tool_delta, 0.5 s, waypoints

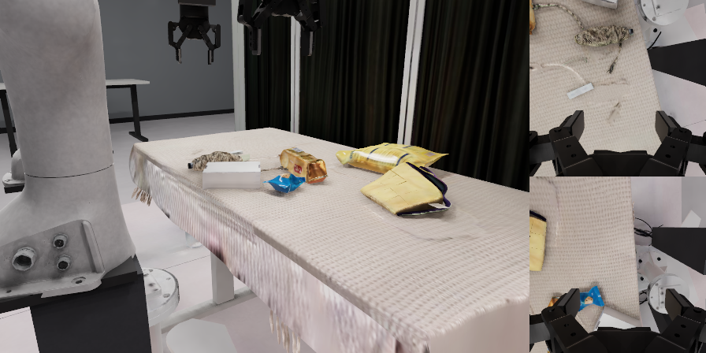R 29 -10 654, -2 100 0, -89 -2 -46, 85. L -190 5 1101, -3 100 -3, -96 -4 -27, 72. Camera 287, 0 29 96, 100 0 0

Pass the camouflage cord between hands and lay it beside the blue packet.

L553452597486515582500
